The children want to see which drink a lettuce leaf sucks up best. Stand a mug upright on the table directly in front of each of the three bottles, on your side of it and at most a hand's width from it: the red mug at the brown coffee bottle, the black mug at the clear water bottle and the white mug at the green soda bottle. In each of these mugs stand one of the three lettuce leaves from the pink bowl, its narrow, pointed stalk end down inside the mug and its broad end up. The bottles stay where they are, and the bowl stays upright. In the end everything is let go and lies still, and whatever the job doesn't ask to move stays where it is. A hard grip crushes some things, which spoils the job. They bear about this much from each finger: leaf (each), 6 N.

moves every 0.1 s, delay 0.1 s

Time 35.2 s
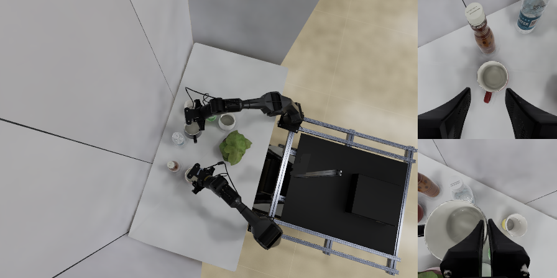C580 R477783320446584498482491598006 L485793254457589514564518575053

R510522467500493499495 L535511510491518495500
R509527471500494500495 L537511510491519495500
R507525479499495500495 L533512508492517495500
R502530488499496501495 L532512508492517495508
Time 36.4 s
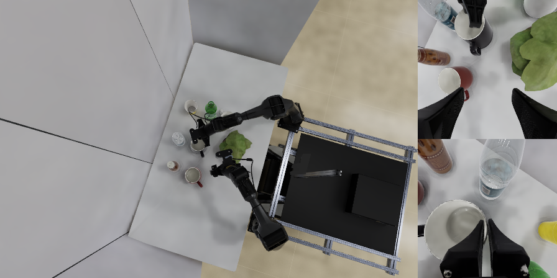C580 R480815307448585491471492595006 L514792268471593522595526518069

R500504504 L530511508492518496500
R500502504 L527514508491516496508
R500502504 L526517508491515497508
R501502504 L527518508491516497500
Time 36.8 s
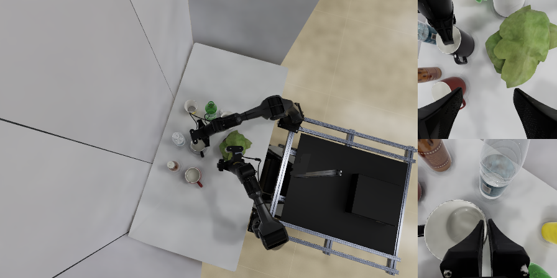C580 R479815307447584491471492595006 L521792272475594523597526498076

R501502503 L523520507491514497500
R501502503 L519520505492512497500
R501502502 L516520504492510497500
R501502502 L514519503493508497500
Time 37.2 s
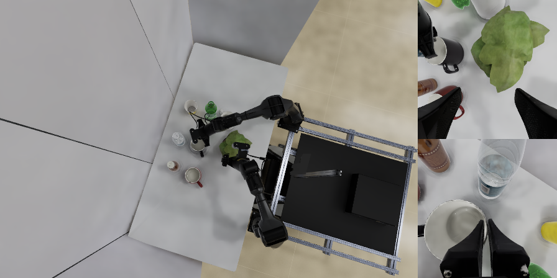C580 R479815307447584491472492596006 L526794275478595522595526485076

R501502501 L513519503493508497500
L513518503494507497500
L512518503494507498500
L511516503494506498500
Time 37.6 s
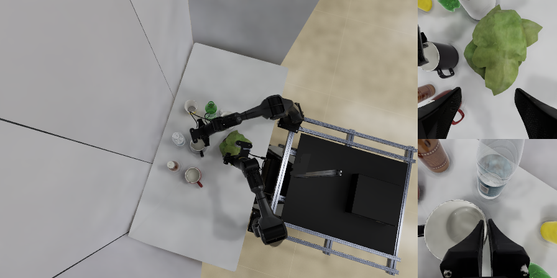C580 R479815308447584491472492596006 L528796276479596521594525478076

L509515502495505498500
L507513501496503498500
L506512500496502498500
L506512500496502498500
